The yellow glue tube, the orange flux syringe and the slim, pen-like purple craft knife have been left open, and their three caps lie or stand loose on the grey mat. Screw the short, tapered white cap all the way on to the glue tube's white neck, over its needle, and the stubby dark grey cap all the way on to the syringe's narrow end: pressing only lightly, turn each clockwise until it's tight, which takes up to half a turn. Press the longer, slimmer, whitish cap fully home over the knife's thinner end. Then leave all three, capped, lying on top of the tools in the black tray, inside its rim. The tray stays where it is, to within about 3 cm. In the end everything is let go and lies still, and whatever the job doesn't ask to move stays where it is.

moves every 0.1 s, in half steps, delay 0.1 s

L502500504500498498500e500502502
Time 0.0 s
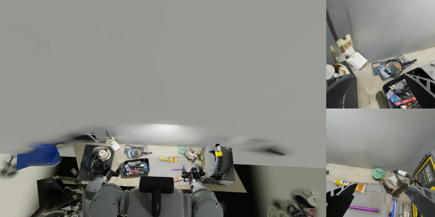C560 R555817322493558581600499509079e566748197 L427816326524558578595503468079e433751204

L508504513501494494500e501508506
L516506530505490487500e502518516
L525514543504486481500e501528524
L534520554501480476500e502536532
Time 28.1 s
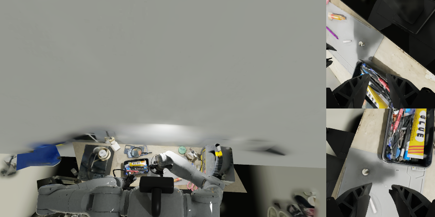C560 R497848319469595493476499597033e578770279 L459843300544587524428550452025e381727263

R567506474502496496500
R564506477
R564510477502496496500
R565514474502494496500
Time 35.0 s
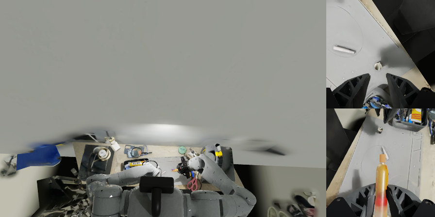C560 R536846319450587499475487596017e606752262 L491858307503600503438504422025e417768281

R503492510 L500514502498498504500
R505492509 L500512502
R503492508502502502490 L502512502498498502500
R503492510 L500512502496498502500e510498517
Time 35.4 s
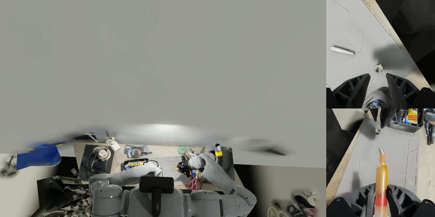C560 R536845321449586499476486596017e607752262 L491860307501600501439502421025e420769282

R502494504 L500508502e506496517
R500496502 L499504506
hold
hold
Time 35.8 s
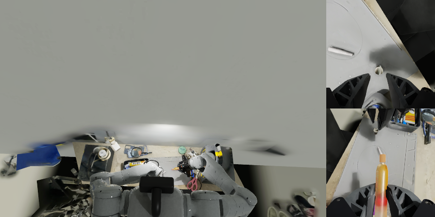C560 R537844322448586500477486596017e607751262 L492861307500600500439500420025e421769284

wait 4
L498504500
L498508500
L498510498
L500512496
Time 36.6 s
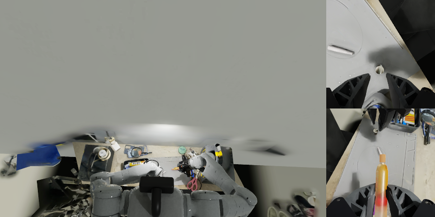C560 R537844322448586500477486596017e607751262 L491862308500600500440500420025e421769284

L499512494
L499512494
L499512494
L499512494
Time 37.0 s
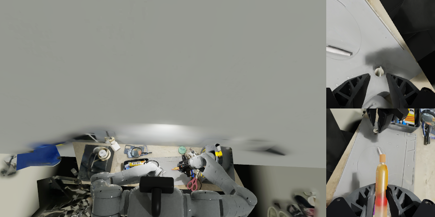C560 R537844322448586500477486596017e607751262 L491864308500600501440500420025e422770283

L497512494
L497512494
L500512496
L500510496
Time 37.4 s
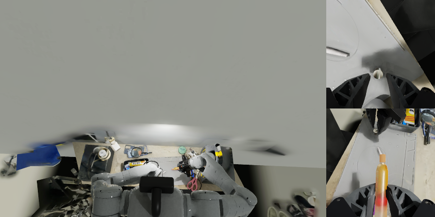C560 R537844322448586500477486596017e607751262 L491867308500600500440500420025e423770283

L500512496
L500512496
L500512496
L500506496
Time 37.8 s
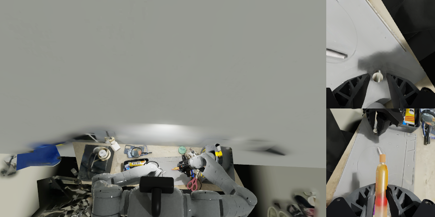C560 R537844322448586500477486596017e607751262 L491869308500600500439500420025e423771282

L500502496
hold
hold
hold
hold
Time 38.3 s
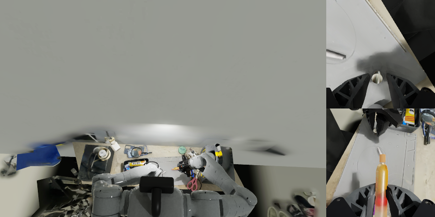C560 R537844322448586500477486596017e607751262 L491869307500600500440500420025e424771282

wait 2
L502500500
L504500500
L504500500500500500475
L500502500500500502475
L498502500500498502486
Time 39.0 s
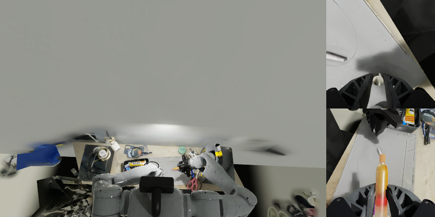C560 R537844322448586500477486596017e607751262 L492869307500600500439500420015e424771282

L498500500500500500486
L500500500500500500486
R477504497501502508490 L496474500
R457506495502504514490 L492448501
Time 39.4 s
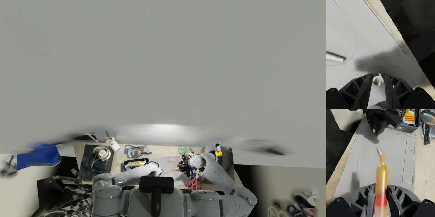C560 R536844322447585501477485596017e606752262 L492868306500600500440499420015e423770282

R440514489500504518490 L487436508503496490490
R432518488500504520490 L481434510504492479490
R444516488500504514490 L479450506504492481490
R444516486500504514490 L476454505504492479490
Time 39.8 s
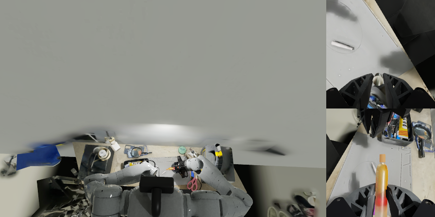C560 R524845321438578504482481597017e603757261 L488857307508600501443505418015e413766280

R436518489502506516490 L470450501503490473490
R446518486502504514490 L470460505504490479490
R444518484500502514490 L468464506502490480490e443450474
R436520487502504516490 L466458506503490473490e436436471
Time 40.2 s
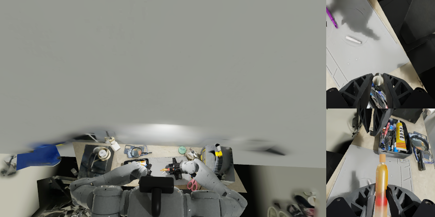C560 R513848320430571507487478597017e597762259 L483848308525597504450516415015e400757273

R444516486502504514490 L463468508504492481490
R444516484500504514490 L468474504502492482490
R436516487500504518490 L468470506503490475490
R444514484500504516490 L466478506502490482490
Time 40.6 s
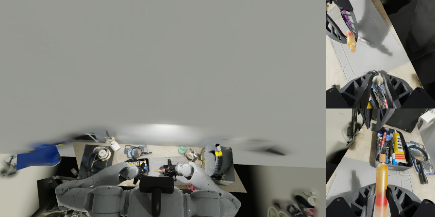C560 R501850318422562511493475597017e591767258 L477841309541591508460525412015e390746268

R452512487502504514490 L474488503502492484490
R452510489502504516490 L480490504502492482490
R454510487500504514490 L476496503500492486490
R465510490499504510490 L480496504503492488490
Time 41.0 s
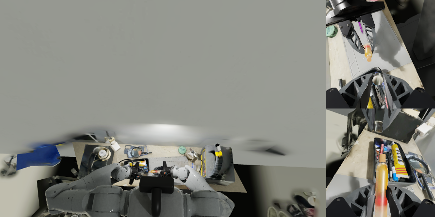C560 R491852317416553514499473596017e585771257 L473837310553584512469532410015e385738264

R471502491501502510490 L488500503501494490490
R477498491501502510490 L492506503501496492490
R483500490499502508490 L496506504501496492490
R485500492499502506490 L494506501499496494490
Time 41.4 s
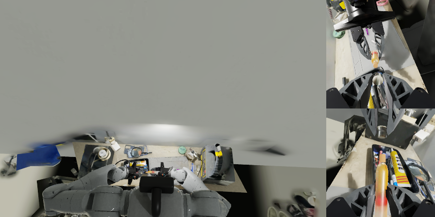C560 R485852316413546516503472596017e581773256 L472837311559579515475535410015e384735263

R487500493501502506490 L494504503501496494490
R487500493 L496504502501496494490
R489500493498500504490 L496504502
R487498493501502506490 L496504502500498496490
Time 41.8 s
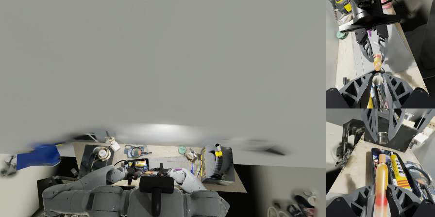C560 R483851316411543517505472596017e579773256 L472837311563576516479537409015e384735263

R491500495
R495504494 L496504502475468493490
R498504496 L500502502452440485490
R498502496 L498502500444436484490
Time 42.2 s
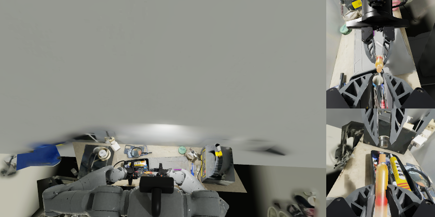C560 R482851315411541518506472596017e578774256 L472837311564575517497525403015e384735262

L496502500444436486490
L496502502444434486490
L500502500444434486490
L500502500446436486490
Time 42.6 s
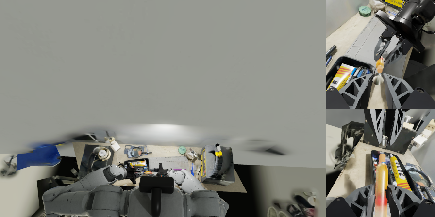C560 R482851315411541518506472596017e578774256 L471838311564575517546480413015e384737260

L500500500446436486490
L498500500444434486490
L500500500444434486490
L500500500469464492490
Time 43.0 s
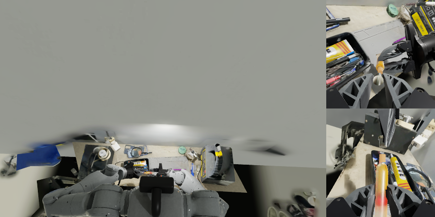C560 R481851315411541518506472596017e578774255 L471838311564575517574445461015e385738258

L500500500494494499490e499496506
Le497494510
hold
hold
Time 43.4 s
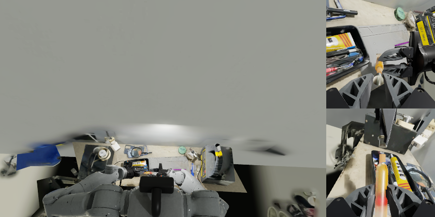C560 R481851315411541518506472596017e578774255 L472838311564575517576441473015e385738258

hold
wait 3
L504504500
L508506499
L510506499
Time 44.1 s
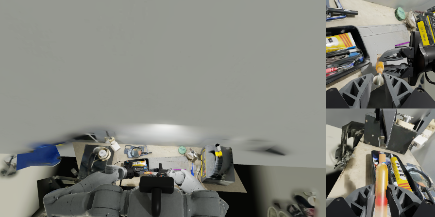C560 R481851315411541518506472596017e578774255 L472838311564575517576441473015e385738258

L506504499
L504504500
L504506502
L506508501
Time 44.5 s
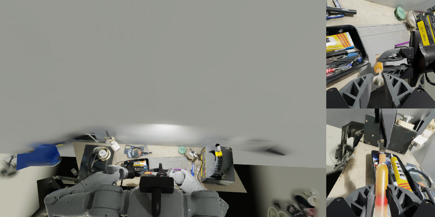C560 R481851315411541518506472596017e578774255 L473839311564575517576441473015e386740258

L506508501
L506508501
L506508501
L506506501
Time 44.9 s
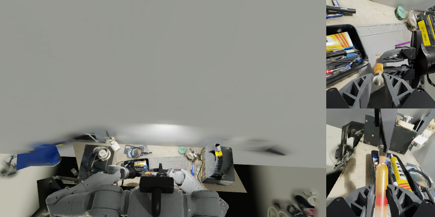C560 R481851315411541518506472596018e578774255 L474840312564575517576441473015e387742258

L506508501
L506508501
L504506502
L502502502
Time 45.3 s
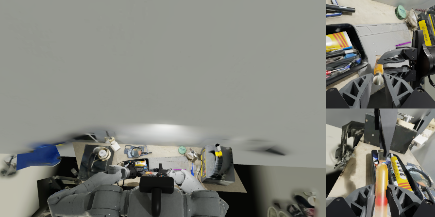C560 R482851315411542518506472596018e578774255 L475842312564575517576441473015e388744258

hold
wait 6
L502500500529534507490
L502500500558566513490
L500500498564576517490
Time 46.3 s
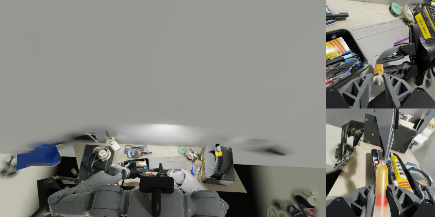C560 R482852315411542518506472596018e578774255 L476842312564575517571450451015e387743259

L500500498565576519490
L500500500565576519490
L500500498564576517490
L500500500564576517490
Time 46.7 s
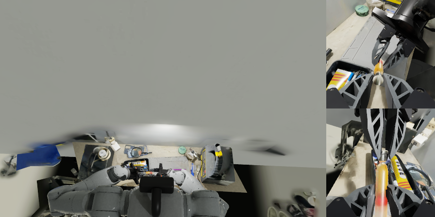C560 R482851315411542518506472596018e578774255 L476842312564575517531496405015e386741263

L500502500565576519490
L498502500565576519490
L498500500566576517490
L498500500564576517490
